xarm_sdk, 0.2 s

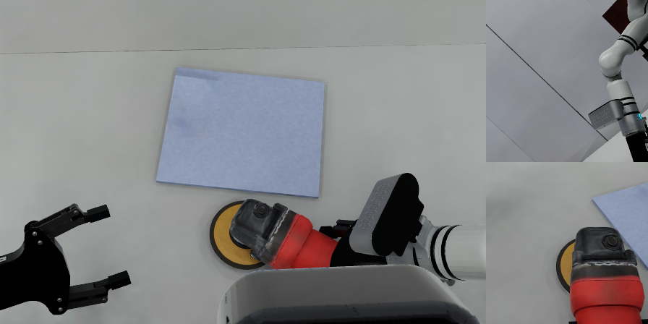R 334 -58 66, 33 58 -75, 87 -49 0, 60. L 250 176 294, 34 -94 -5, -66 -20 -72, 63. Camera -22 52 922, 50 -1 -87, -3 -100 0
right.set_servo_cartesian([334.0, -58.4, 65.9, 179.7, -41.4, 60.9])
right.set_gripper_position(809)
left.set_servo_cartesian([249.9, 176.3, 294.3, -94.0, -43.8, -157.3])
left.set_gripper_position(850)

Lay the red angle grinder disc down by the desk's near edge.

right.set_servo_cartesian([336.1, -57.2, 68.1, 179.6, -41.9, 60.8])
right.set_gripper_position(269)
left.set_servo_cartesian([250.1, 176.3, 294.4, -93.9, -43.8, -157.3])
